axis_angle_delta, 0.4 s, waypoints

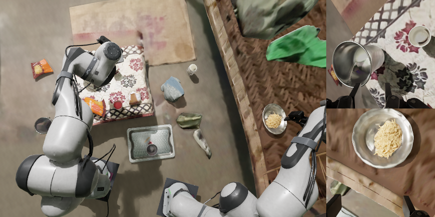R 536 -579 592, 0 0 -100, -52 -85 0, 85. L 587 420 381, 9 38 -92, -17 -91 -39, 36. Camera 289 115 1386, 17 -10 -98, 28 -95 15

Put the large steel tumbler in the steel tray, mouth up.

right position: 0.0 0.0 0.0; gripper: 8.6
left position: 0.9 0.9 0.0; rotation: -0.09 0.79 -0.61 1.8; gripper: 3.5
